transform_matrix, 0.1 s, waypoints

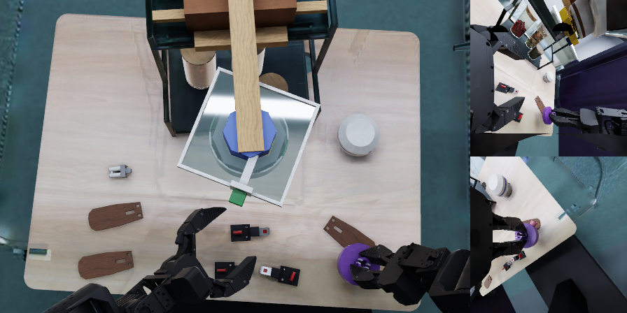R 201 -185 89, 13 30 -95, -81 59 8, 24. L 248 47 134, 64 -62 -46, -77 -56 -32, 101. Camera 167 53 1206, 20 1 -98, 6 -100 0
right matrix: -0.578 -0.806 0.126 0.201 -0.753 0.587 0.299 -0.185 -0.315 0.078 -0.946 0.089; gripper: 0.024
left matrix: 0.062 -0.767 0.639 0.248 -0.556 -0.558 -0.615 0.047 0.829 -0.317 -0.461 0.134; gripper: 0.101

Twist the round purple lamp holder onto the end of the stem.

right matrix: -0.692 -0.707 0.146 0.228 -0.615 0.683 0.393 -0.125 -0.378 0.183 -0.908 0.106; gripper: 0.008
left matrix: 0.056 -0.764 0.643 0.248 -0.563 -0.556 -0.611 0.047 0.824 -0.328 -0.461 0.134; gripper: 0.100
